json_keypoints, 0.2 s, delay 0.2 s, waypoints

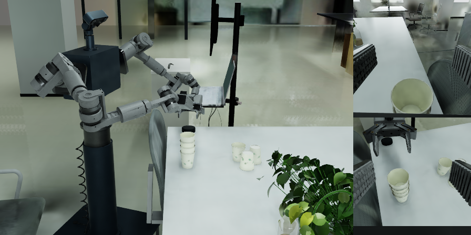R 474 -71 345, 1 87 -49, 100 0 2, 78. L 425 66 260, 17 -97 -16, -98 -17 0, 79. Camera 980 -1613 899, -32 88 -34, 94 34 0
{"right": {"points": [472.7, -174.9, 404.0, 424.7, -70.5, 343.9, 522.8, -70.5, 345.6]}, "left": {"points": [404.2, 182.6, 279.1, 376.0, 57.4, 259.9, 473.5, 74.6, 259.6]}}

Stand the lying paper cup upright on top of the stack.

{"done": true}
